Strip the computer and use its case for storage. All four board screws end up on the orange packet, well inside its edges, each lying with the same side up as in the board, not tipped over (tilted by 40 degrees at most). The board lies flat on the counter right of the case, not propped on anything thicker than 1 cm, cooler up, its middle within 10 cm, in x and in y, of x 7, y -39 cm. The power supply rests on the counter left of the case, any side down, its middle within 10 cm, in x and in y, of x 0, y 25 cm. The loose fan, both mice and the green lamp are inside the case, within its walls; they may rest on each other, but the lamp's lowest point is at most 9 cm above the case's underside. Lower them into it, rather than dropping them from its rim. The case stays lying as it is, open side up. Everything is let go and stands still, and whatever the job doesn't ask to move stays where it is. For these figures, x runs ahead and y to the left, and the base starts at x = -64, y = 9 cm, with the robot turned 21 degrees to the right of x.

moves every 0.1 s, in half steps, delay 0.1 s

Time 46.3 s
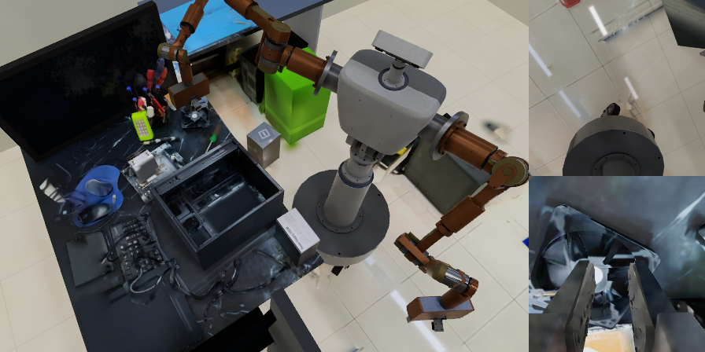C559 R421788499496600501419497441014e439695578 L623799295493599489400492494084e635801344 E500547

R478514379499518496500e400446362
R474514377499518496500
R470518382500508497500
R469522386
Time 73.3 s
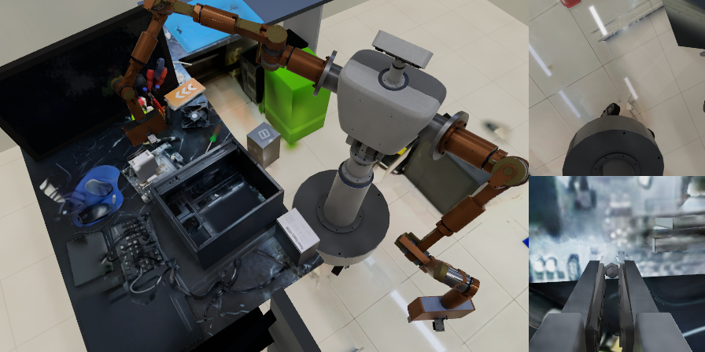C559 R381808471509599490422500437005e412684533 L624799295493599489401492493084e636800344 E500547

R566464548508492511500
R584482559508490514500
R592494569508492517500
R590498577508492514500
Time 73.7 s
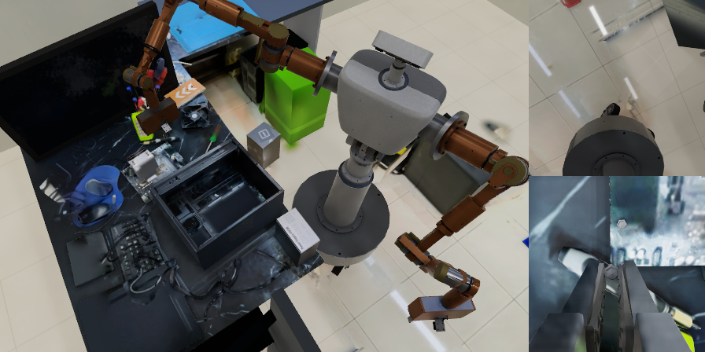C559 R396801481500600496426498433005e420682550 L624799295493599489401492493084e636800344 E500547

R588498581508490514500
R578500591504496509500
R570502597
R555504606
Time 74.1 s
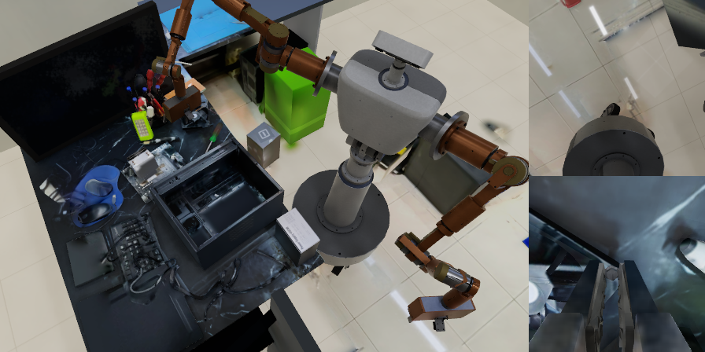C559 R414801500492600500429495429005e434684570 L624799295493599489401492493084e636800344 E500547

R545506614e619528606
R529510618e625526597
R513512618
R497512620
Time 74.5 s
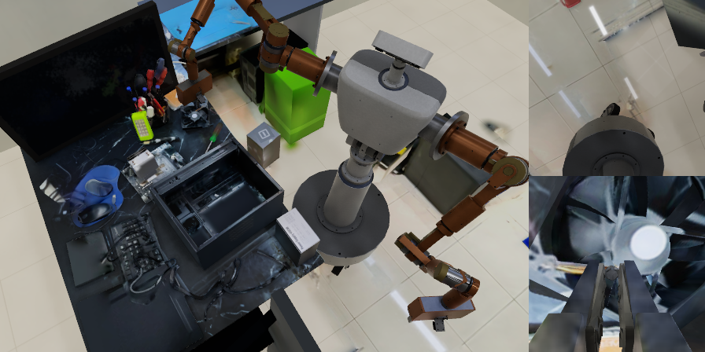C559 R422803525492600501430495429005e457688590 L624799295493599489401492493084e636800344 E500547

R488514617
R482512599
R477510585
R470508573
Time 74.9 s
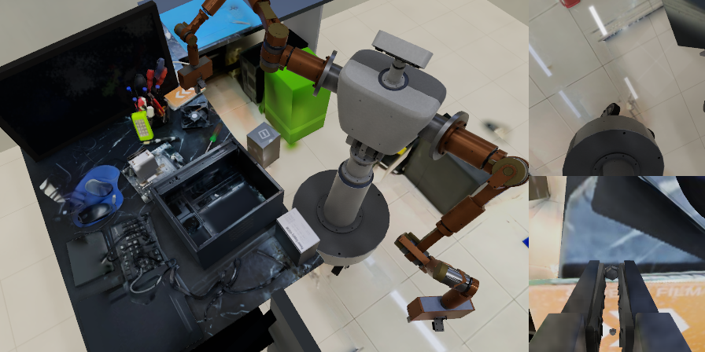C559 R419806548492600501429495429005e474688598 L623799295493599489401492494084e635800344 E500547

R464506565
R471506547
R478504534
R489502516
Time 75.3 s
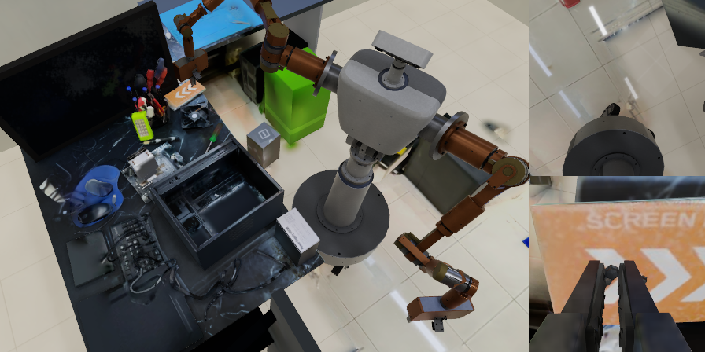C559 R413807561492600501429495430005e478689600 L623799295493599489401492494084e635800344 E500547

Re505510504
Re504510502
hold
hold
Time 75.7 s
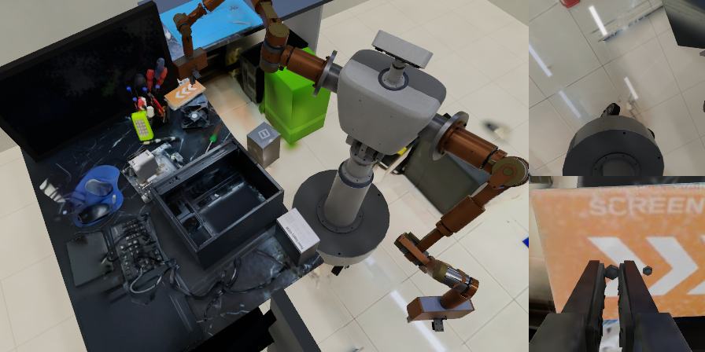C559 R412807563493600501429495430005e478691600 L623799295493599489401492494084e635800344 E500547

hold
R500510500
R503522500
R503528500
R502528499
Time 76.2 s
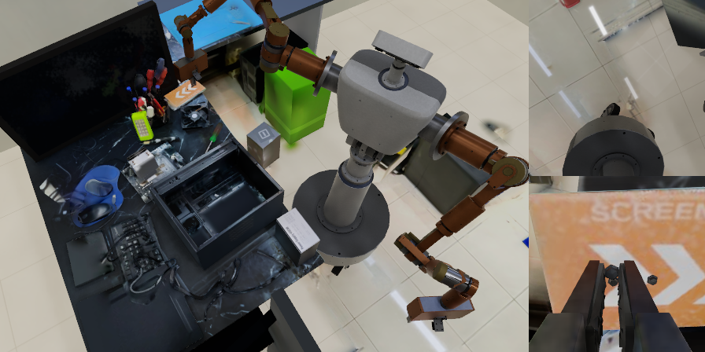C559 R413810562493600501429495430005e478693600 L623799295493599489401492494084e635800344 E500547

R502524499
R500518500
R500510500499500498514
R499502498499500498509
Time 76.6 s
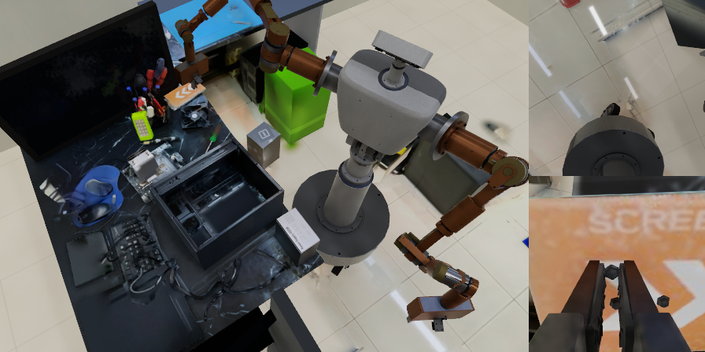C559 R413815562493600501429495430010e477696601 L623799295493599489401492494084e635800344 E500547

hold
hold
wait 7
R500484500
R501470502
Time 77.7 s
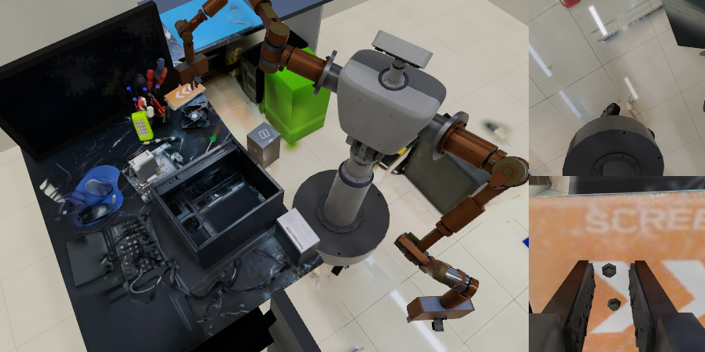C559 R412814562493600500429495430015e476695600 L623799295493599489401492494084e635800344 E500547

R515464476
R528462451
R538468424
R544474402
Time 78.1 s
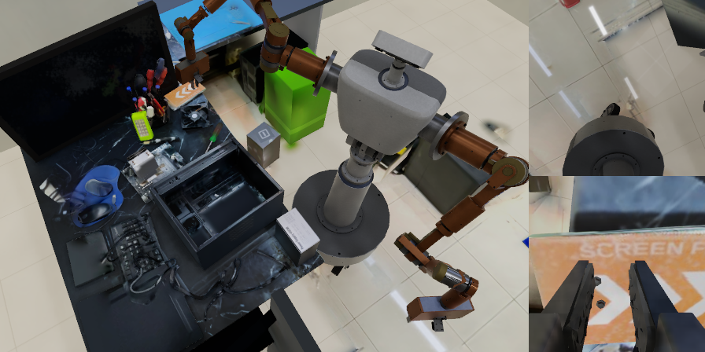C559 R416807554493600500428495430015e476690599 L623799295493599489400492494084e635800344 E500547

R535474391
R523472385
R507476384500500500500
R495480384500502500500
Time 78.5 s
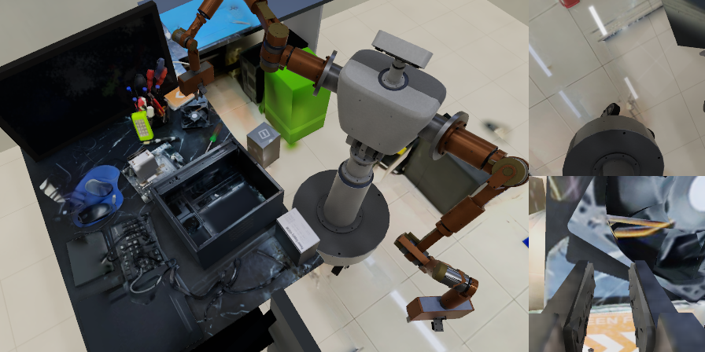C559 R423801531493600500428495431015e464687594 L623799295493599489400492494084e635800344 E500547

R488488411499528498500e413520455
R486494438499554498500e435524464
R481496444499562498500
R478498444498562497500
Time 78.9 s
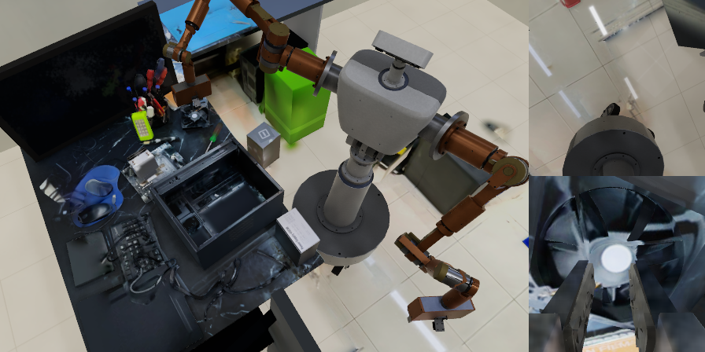C559 R420799512494600502411496455015e447690584 L624799295493599489401492493084e636800344 E500547

R476498445498560497500
R473498448498560497500
R472500449498562497500
R473500450498562497500
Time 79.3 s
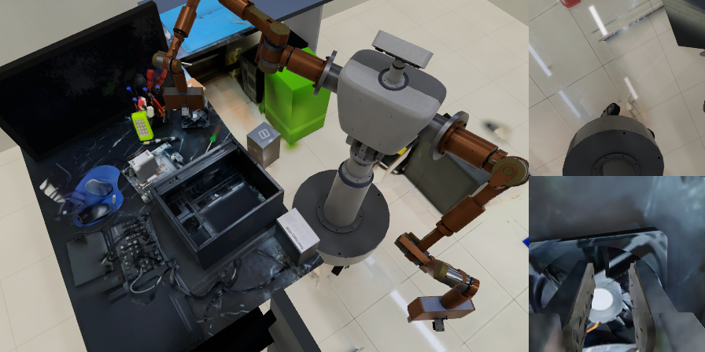C559 R415799501498600502400498502015e435689573 L624799295493599489401492493084e636800344 E500547

R468500447498562497500e455494446
R460500443499562498500
R451500434500560500500
R445502434500562500500
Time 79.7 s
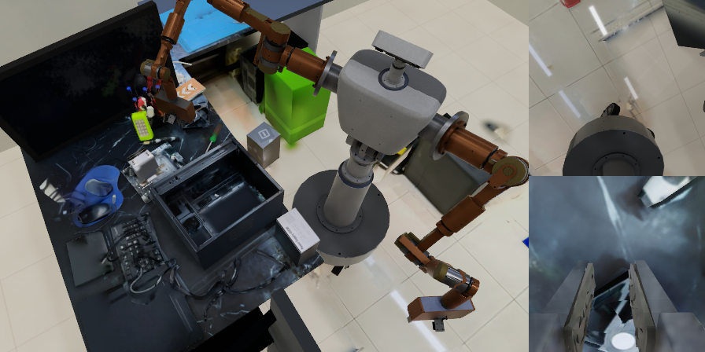C559 R407799489500600501413500550015e425686561 L624799295493599489401492494084e636800344 E500547

R450504440500560500500
R457508452500558500500
R466524465500536500500
R475540474500516500500
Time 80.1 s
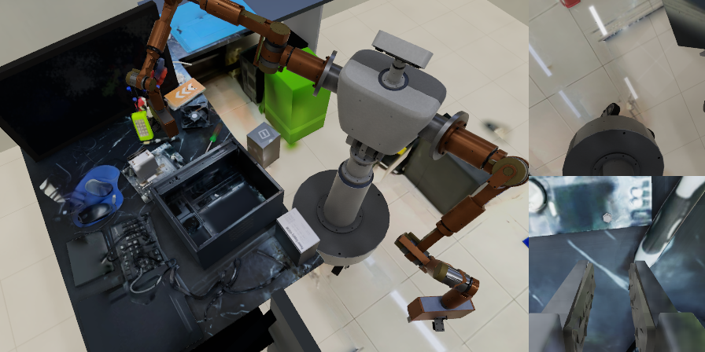C559 R397800477500600500443501582015e417682545 L624799295493599489401492493084e636800344 E500547

R490542487503508500500
R499538498
R501520502
R501506502
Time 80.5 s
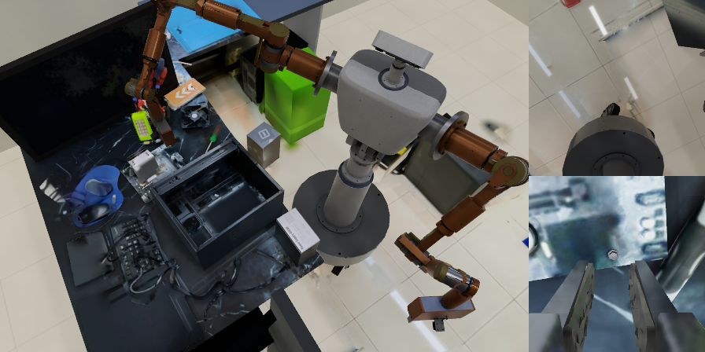C559 R395808474500600501447500585015e413681536 L624799295493599489401492493084e636800344 E500547

hold
hold
R500512500497500500500
R501526502
R502528503
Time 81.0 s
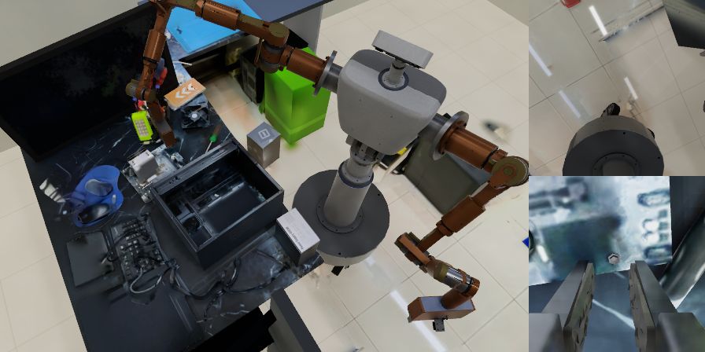C559 R395810474500600500447501585015e413681534 L624799295493599489401492493084e636800344 E500547

R501524502
R500520500
R500516500
R500510500500498500495
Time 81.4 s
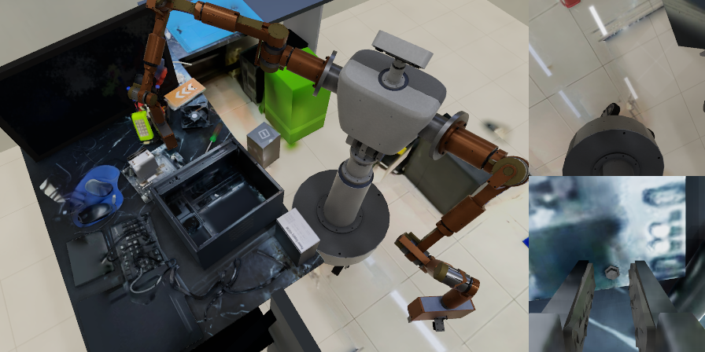C559 R395815474501600499447501585015e412682531 L624799295493599489401492493084e636800344 E500547

R501504502500498500495
R500500500500500500495
R499498498500500500495
R502500499500500500495
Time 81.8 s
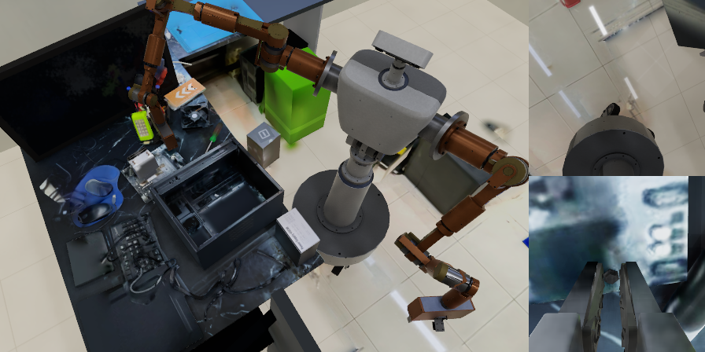C559 R395816475501600499447501585006e411682530 L624799295493599489401492493084e636800344 E500547

R500500500500500500495
hold
hold
R502500499500500500507
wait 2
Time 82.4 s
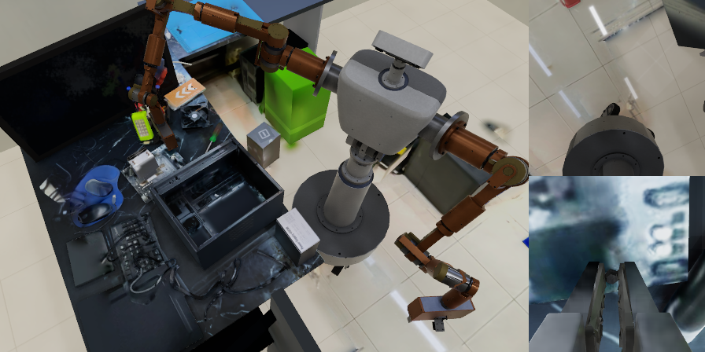C559 R395816474501600499447501585005e411682530 L624799295493599489401492493084e636800344 E500547

hold
R500500500500492500500
R500500500500484500500
R500500500500470500500
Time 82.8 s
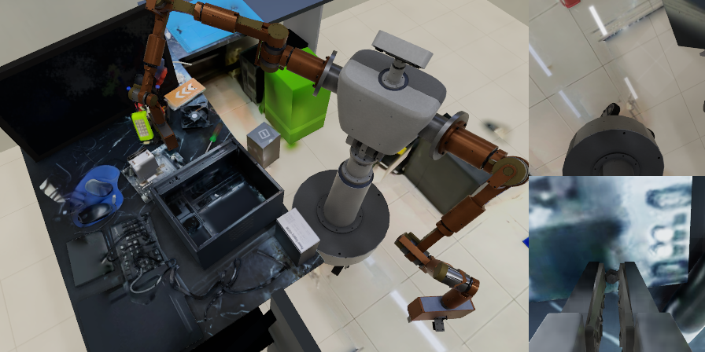C559 R395816474501600499443501582005e411682530 L624799295493599489401492493084e636800344 E500547

R500500500500458500500
R500500500500448500500
R500500500500440500500
R500500500500438500500
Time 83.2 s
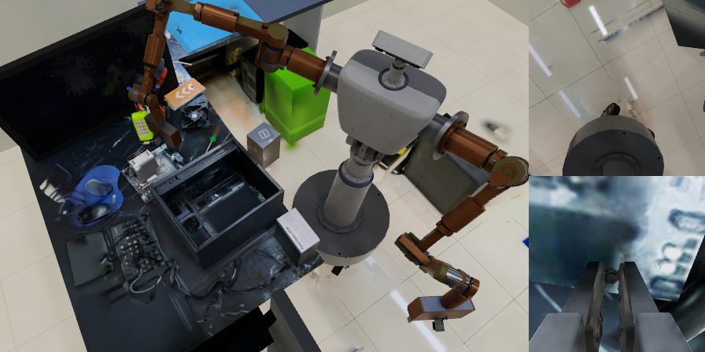C559 R395816475501600500418501557005e411682530 L624799295493599489401492493084e636800344 E500547

R500500500500438500500
R500500500500438500500
R500500500500436500500
R500500500500436500500
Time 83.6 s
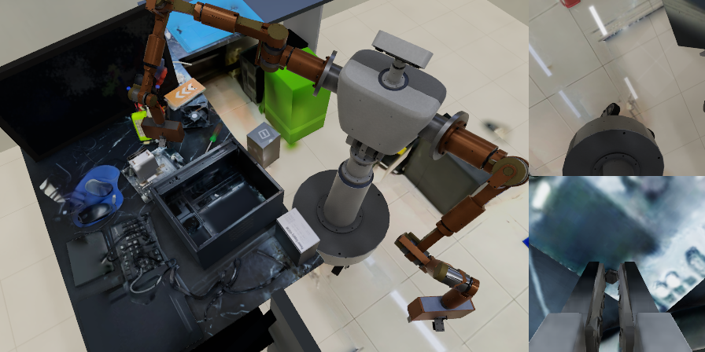C559 R395816475501600500401501511005e411682531 L624799295493599489401492493084e636800344 E500547

R502500499500436500500
R500500500500438500500
R500500500500438500500
R500500500500448500500
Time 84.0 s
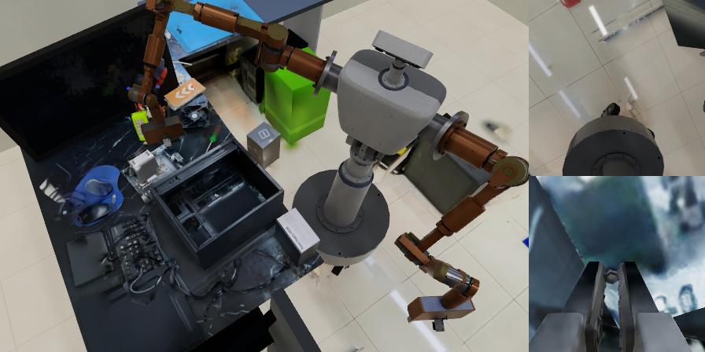C559 R395816475500600500408500461005e411683531 L624799295493599489401492493084e636800344 E500547

R500500500500456500500
R500500500500468500500
R500500500500478500500
R500500500500488500500
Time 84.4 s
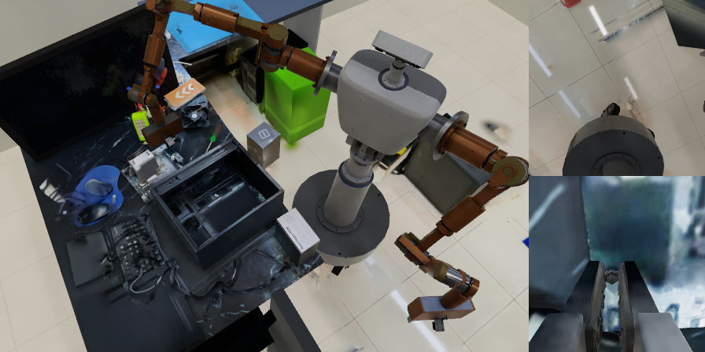C559 R395816475500600500423500436005e411683531 L624799295493599489401492493084e636800344 E500547

hold
hold
hold
R501484502
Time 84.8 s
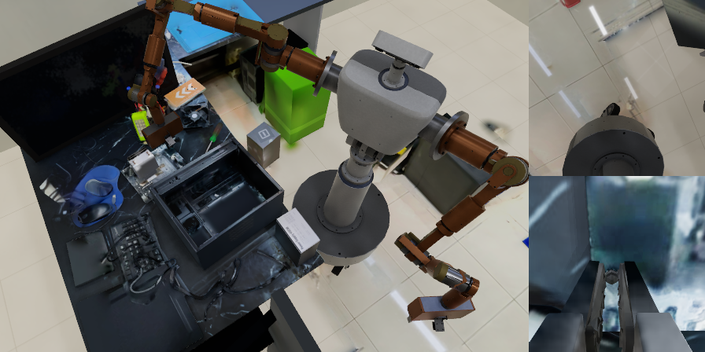C559 R395816475500600500425500434005e412683531 L624799295493599489401492493084e636800344 E500547

R503470500
R504448502
R506432505
R530444530498498507500
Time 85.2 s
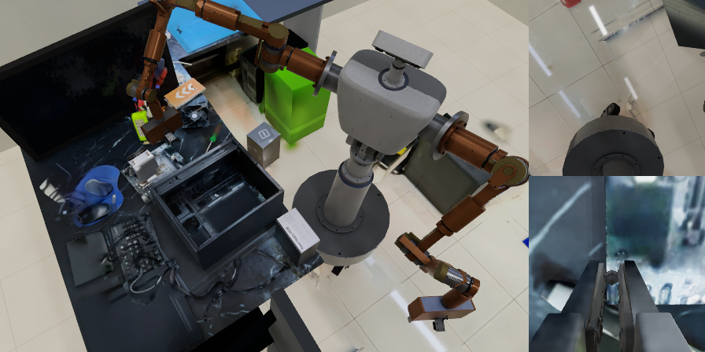C559 R396808476501600501426501433005e414682538 L624799295493599489401492493084e636800344 E500547

R554462555497494510500
R565482577499494508500
R569494589500496510500
R567500597
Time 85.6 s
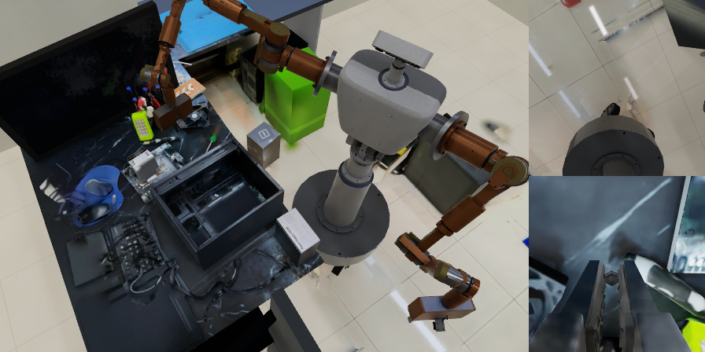C559 R407801489494600500429496430005e425685559 L624799295493599489401492493084e636800344 E500547

R562504603
R552506606e611538615
R544506612e623536608
R528508614
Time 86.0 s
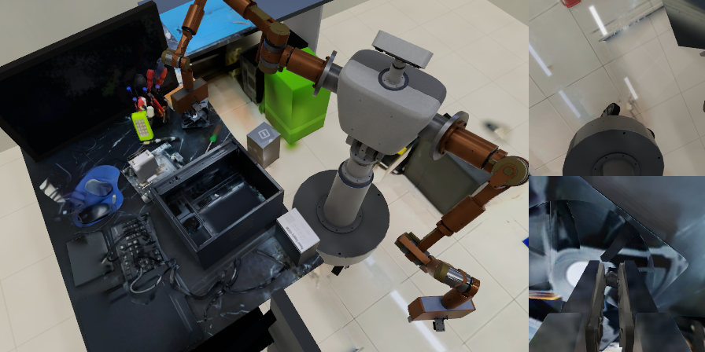C559 R420802511492600500430495429005e445691583 L624799295493599489401492493084e636800344 E500547

R515512621
R500514617
R488514614
R476512595
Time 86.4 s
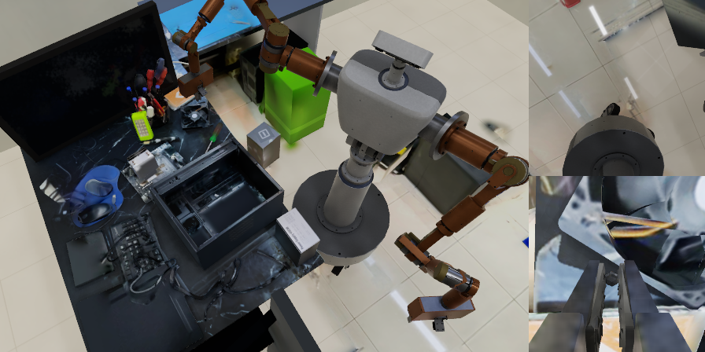C559 R421805537492600500430495429005e468693597 L624799295493599489401492493084e636800344 E500547

R469510578
R455508559
R446508548
R456504531
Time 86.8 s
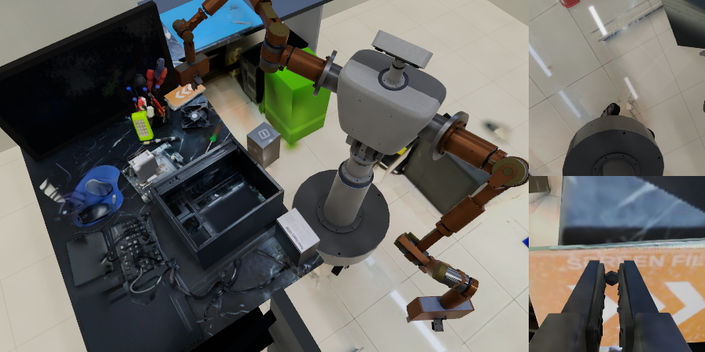C559 R414807554492600501429495430005e476693600 L623799295493599489400492494084e635800344 E500547

R469502519
R484502509
R497502502e501510502
R499500498
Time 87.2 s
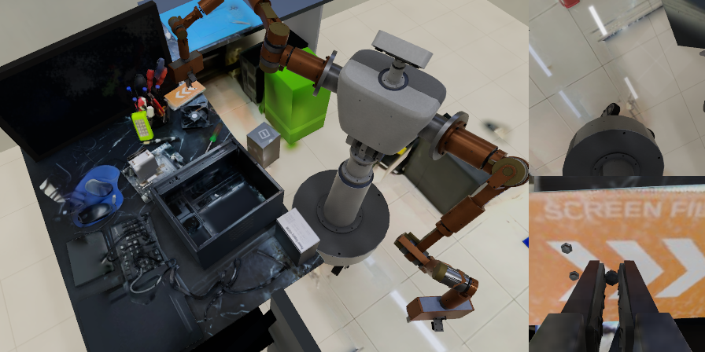C559 R408807558492600501428495430005e474695600 L623799295493599489400492494084e635800344 E500547

hold
hold
hold
R500512500
R502522499
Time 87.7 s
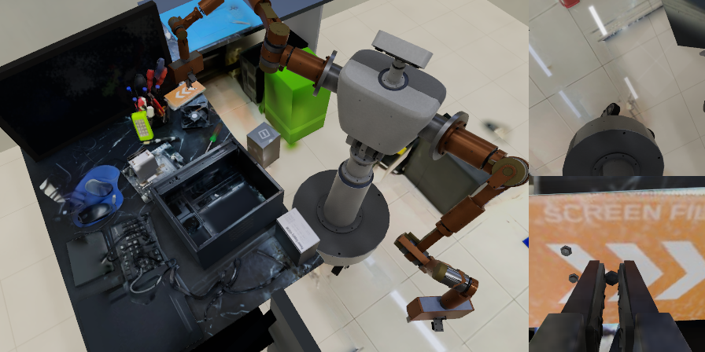C559 R408808557493600500428495430005e474696600 L623799295493599489400492494084e635800344 E500547

R500526497
R499528498
R499524498
R499518498
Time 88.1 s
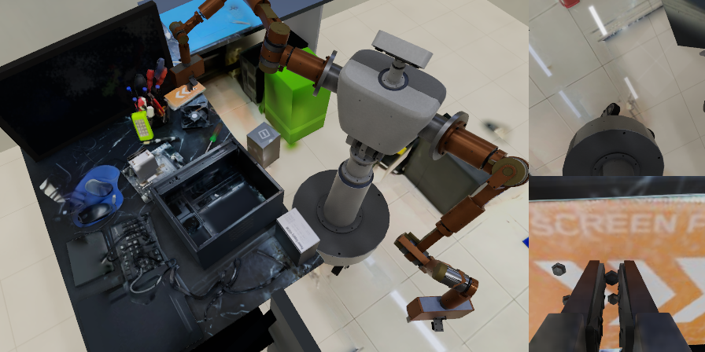C559 R408813557493600500429495430005e473699600 L623799295493599489400492494084e635800344 E500547

R499508498500500500514
R500502500500500500509
hold
hold
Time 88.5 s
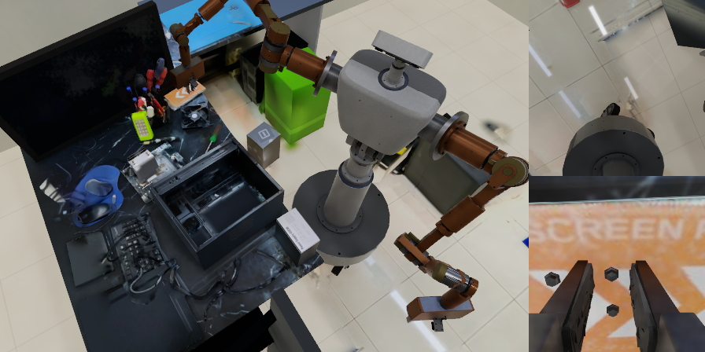C559 R408815557493600500429495430015e472700600 L623799295493599489400492494084e635800344 E500547

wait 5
R499486498
R500472500
R500468500
R500468500
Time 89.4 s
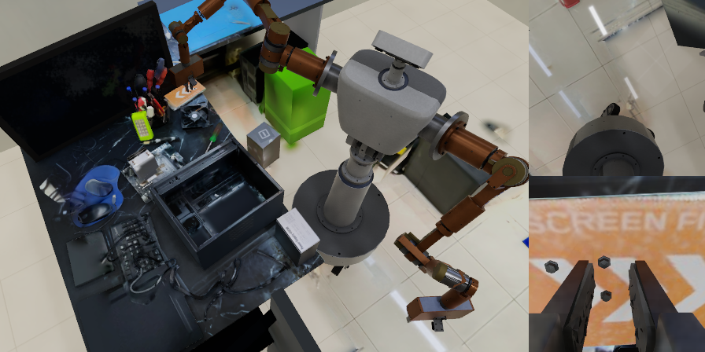C559 R408812557492600500429494430015e473699600 L623799295493599489400492494084e635800344 E500547

R501482502
R501496502
hold
hold
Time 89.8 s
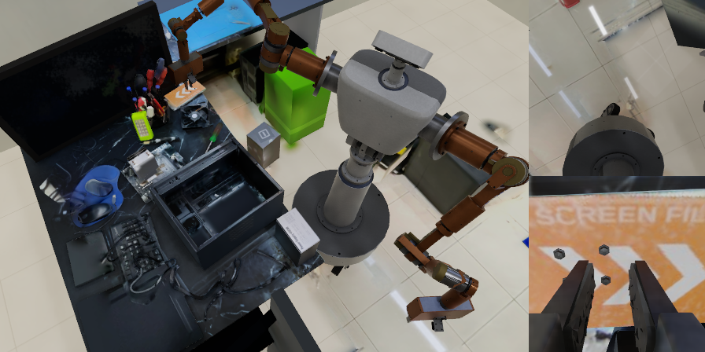C559 R408808557492600500429494430015e474696600 L623799295493599489400492494084e635800344 E500547

hold
R513496490
R523492480
R539486465
R553482455
R551476429
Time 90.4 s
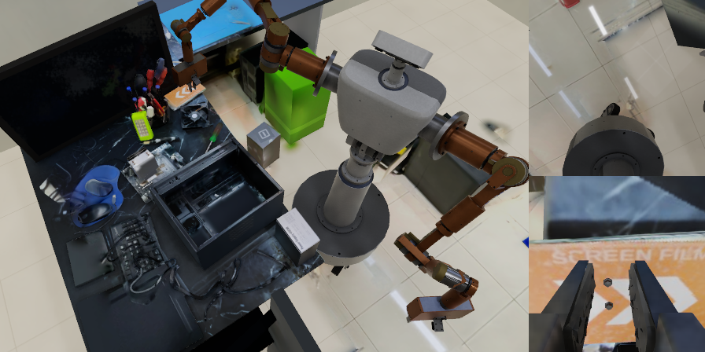C559 R415806551492600500429494430015e474694599 L623799295493599489400492494084e635800344 E500547

R547472407
R529472393
R513472385
R499476413497520500540
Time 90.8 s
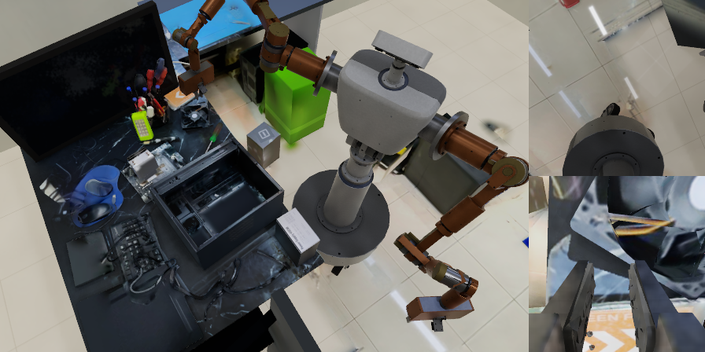C559 R423800531493600501428495431015e467691596 L623799295493599489400492494084e635800344 E500547

R490482444493540500540
R489488466488552501540e494528502
R489492478488558501530e507532510
R487492482488562501514
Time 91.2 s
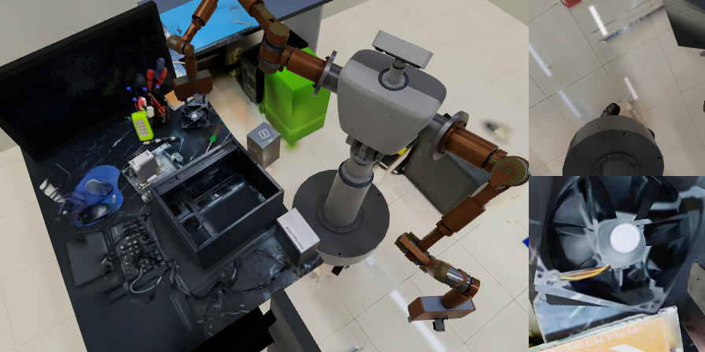C559 R421797518492600497410491458076e459694592 L624799295493599489401492493084e636800344 E500547

R485492486487560502500
R484494489487560502500
R483494490488562501500
R481494492488560501500
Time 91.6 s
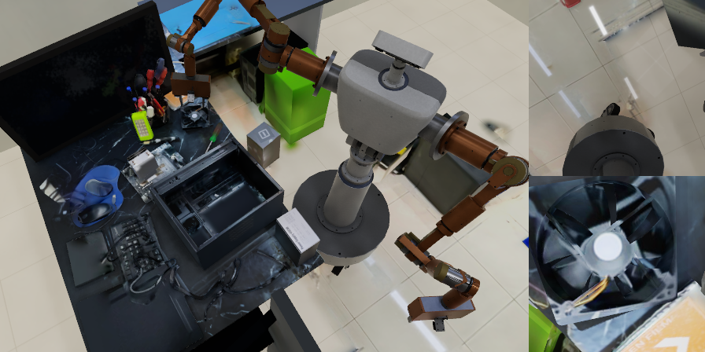C559 R418795515488599493401489506084e460699594 L624799295493599489401492493084e636800344 E500547

R483492490488558501500
R487494492491550502500
R488496494492542503500e502528503
R490496497494530502500e502526503
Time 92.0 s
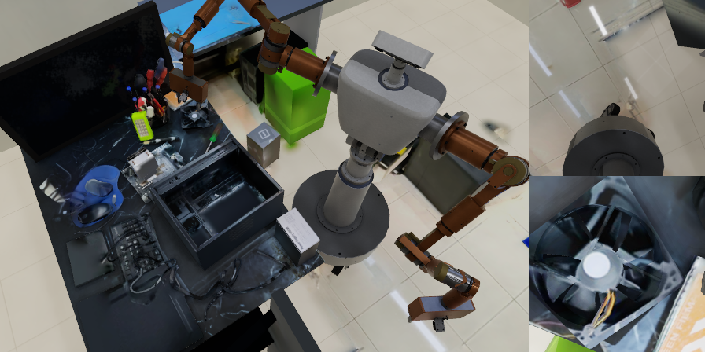C559 R415794514483598491412489547084e461702594 L624799295493599489401492493084e636800344 E500547

R492496496496520501500
R496498498497510500500
hold
hold
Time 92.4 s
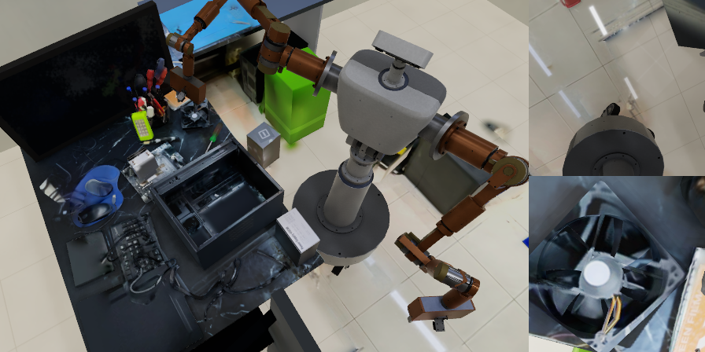C559 R414794513482598491419490558084e461705595 L624799295493599489401492493084e636800344 E500547

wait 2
R497510492499500506500
R489518486498500511500
R482530476494500519500
R476542468492500523500
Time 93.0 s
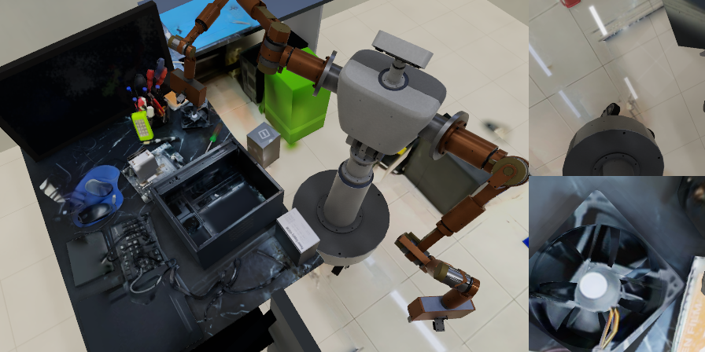C559 R412797511475596490420486558084e461708595 L624799295493599489401492493084e636800344 E500547

R476548465492500526500
R476550465492500529500
R489552478495500514500
R497550490
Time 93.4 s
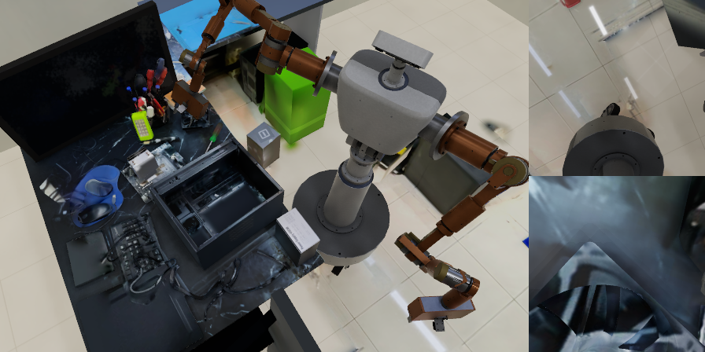C559 R407807505458590485424475560084e459718594 L624799295493599489401492493084e636800344 E500547

R496540498
R500530500
R500514500
hold
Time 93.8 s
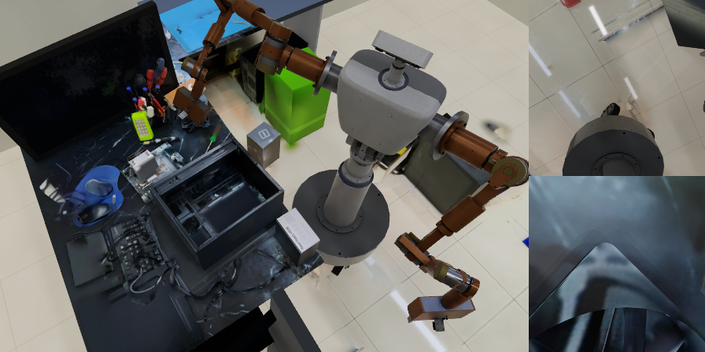C559 R406814504458589484424475559084e459724593 L624799295493599489401492493084e636800344 E500547

R500500500
R500500500500500500500 B500500500
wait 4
R500502500492498499500
R503504500483496498500
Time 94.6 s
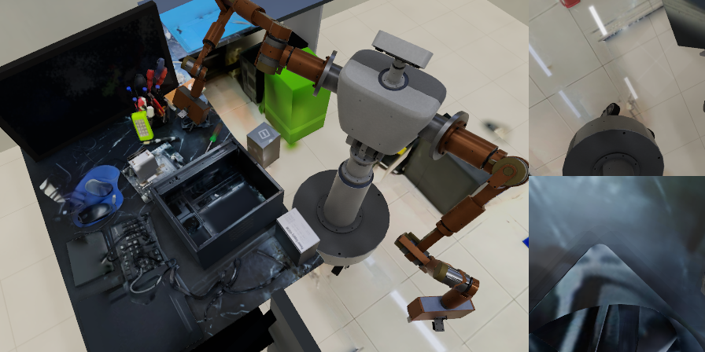C559 R406813504458589483423476559084e460723594 L624799295493599489401492494084e636800344 E500547

R505508506475496494500
R505510506468494491500
R509510516478498491500
R513506520490500493500
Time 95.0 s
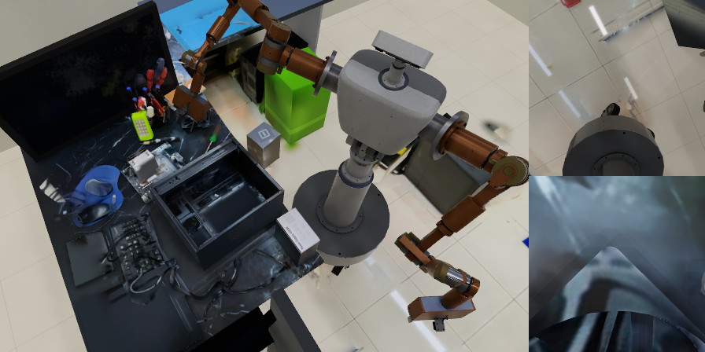C559 R407815504463586465420490559084e469718598 L624799295493599489401492493084e636800344 E500547

R519504526503506488500
R522504533514514485500
R525502536515514484500
R526502538517516482500
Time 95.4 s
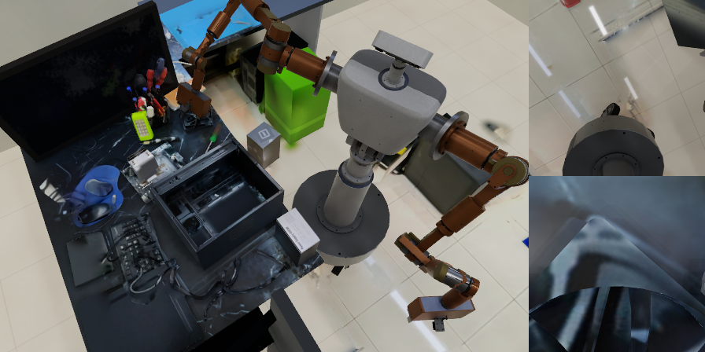C559 R411816510470590470423496564084e470713599 L624799295493599489401492493084e636800344 E500547

R524502535515514484500
R522500529514508485500
R521500532514506485500e474466489
R521500532515506486500
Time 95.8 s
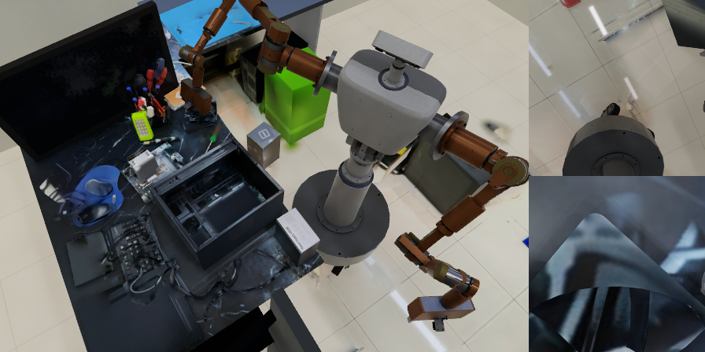C559 R417816517479596482429498570084e466707597 L624799295493599489401492493084e636800344 E500547

R515498524513506488500
R510494517510504490500
R503470508505502494500
R496448498
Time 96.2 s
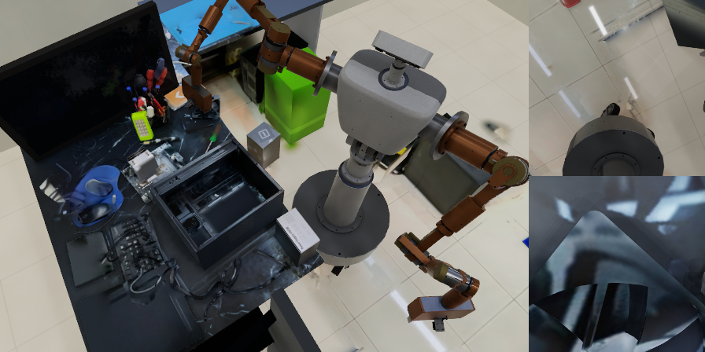C559 R419814522487599491431497573084e462702595 L624799295493599489401492493084e636800344 E500547

R508444511492506496500
R522448523486512491500
R538468541470524480500
R551484552457534472500
